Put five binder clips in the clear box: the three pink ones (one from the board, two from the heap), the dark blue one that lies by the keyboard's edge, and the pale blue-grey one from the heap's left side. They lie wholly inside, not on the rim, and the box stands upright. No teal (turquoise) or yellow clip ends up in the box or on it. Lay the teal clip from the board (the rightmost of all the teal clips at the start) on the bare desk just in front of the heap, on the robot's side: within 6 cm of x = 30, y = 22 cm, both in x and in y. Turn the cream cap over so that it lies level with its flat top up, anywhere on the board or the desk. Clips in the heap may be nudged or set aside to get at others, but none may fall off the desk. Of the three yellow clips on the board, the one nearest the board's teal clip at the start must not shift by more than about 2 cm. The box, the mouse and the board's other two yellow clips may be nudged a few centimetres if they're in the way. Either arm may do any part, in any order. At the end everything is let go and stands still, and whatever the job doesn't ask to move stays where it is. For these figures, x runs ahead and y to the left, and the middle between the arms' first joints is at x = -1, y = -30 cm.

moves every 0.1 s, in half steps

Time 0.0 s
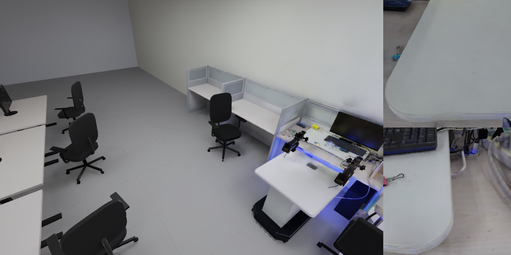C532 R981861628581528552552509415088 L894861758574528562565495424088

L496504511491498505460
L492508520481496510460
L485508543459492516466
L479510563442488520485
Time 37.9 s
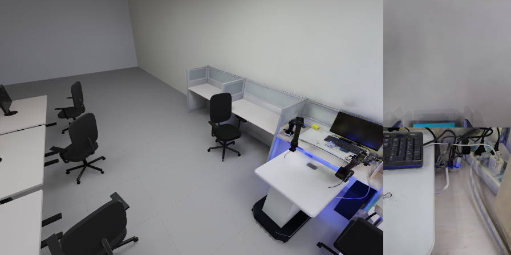C532 R984846625583532545548500412070 L870890802499600500426499567040

L505462504500520500489
L509448506501540503489
L519452512504576506494
L523464513507600509500
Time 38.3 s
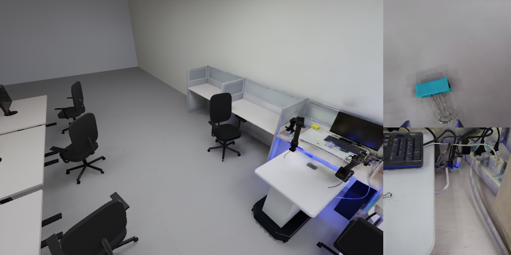C532 R984846625583532545548500412070 L873881805499600503449497586029

L525480519506616511500
L526488521506622513500
L524494525506626517500
L524498525505626519500
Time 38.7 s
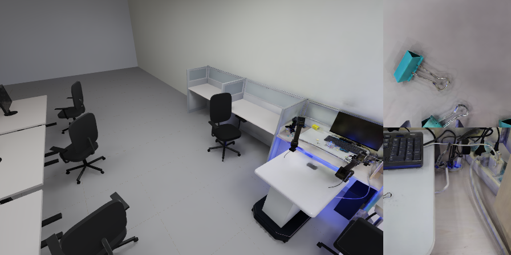C532 R984846625583532545548500412070 L878878808496600508520493598029

L524498531504626521500
L523498533504626521500
L521496534505626526500
L520496536504624527500
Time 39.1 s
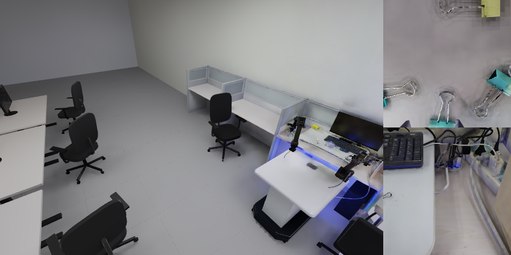C532 R984846625583532545548500412070 L883877814494599513582498557029

L520496541503624529500
L520496541501624530500
L517494543500624532500
L517496543501622535500
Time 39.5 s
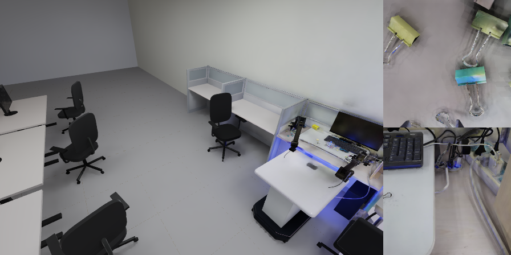C532 R984846625583532545548500412070 L887876821490598519598513485029

L515496543500622539500
L516496545499622540500
L518494546496622542500
L519494544495620543500
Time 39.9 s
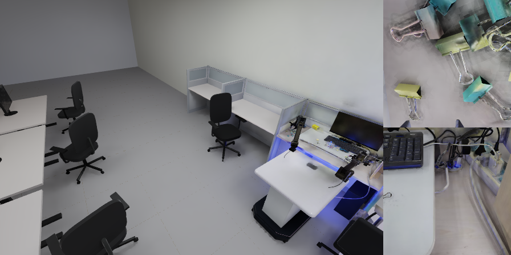C532 R984846625583532545548500412070 L891875828486596526557529423029

L517496543495618545500
L518496542494618547500
L516496541493614549500
L517494539491608548500
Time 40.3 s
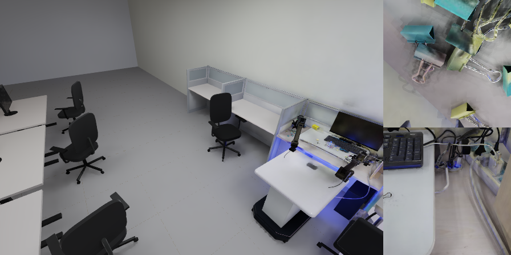C532 R984846625583532545548500412070 L895874836482593533486530406029

L513496531493582538500
L508500523495560528500
L502500512498532516500
L501500507499516508500
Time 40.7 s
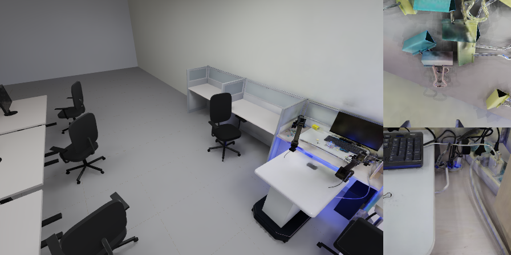C532 R984846625583532545548500412070 L896874839480591536452522415029

L500500504501506503500
L501502503
L501502503
L502500505
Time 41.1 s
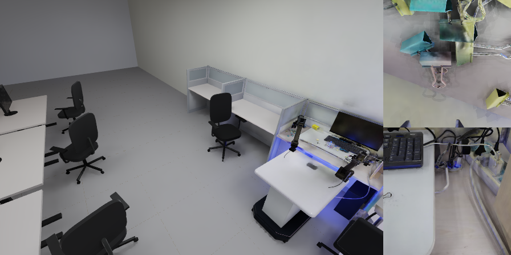C532 R984846625583532545548500412070 L896874838480591535451522416029

L502500505
L502500505
L502500505
L502500505
L502500505
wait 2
L497510507502502501500
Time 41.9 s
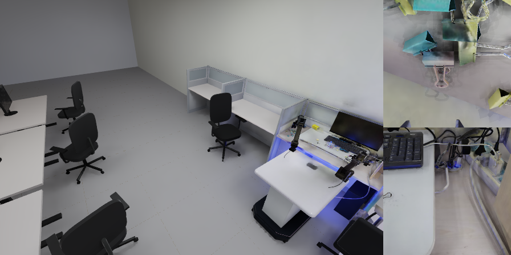C532 R984846625583532545548500412070 L896874839480591536450522416029

L493518512499506502500
L485538522497510503500
L477554530497512503500
L481558527496512500500
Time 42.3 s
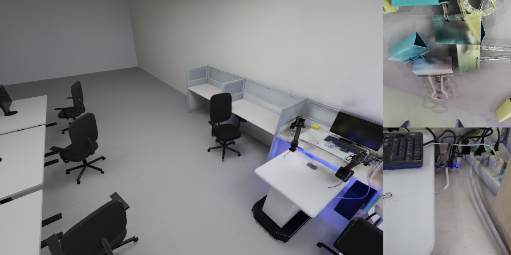C532 R984846625583532545548500412070 L893881843480591536446520419029

L487552523498512499500
L496538516498508499500
L500530511
L500520504
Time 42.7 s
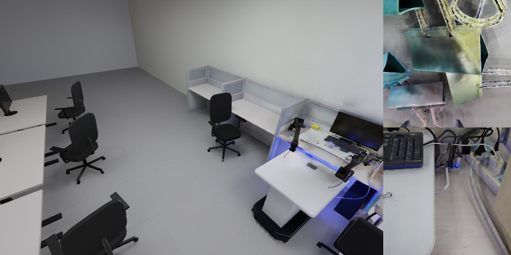C532 R984846625583532545548500412070 L891888845481592535442519421029

L500512504
L499508502
L500508500
L500508500499500497477
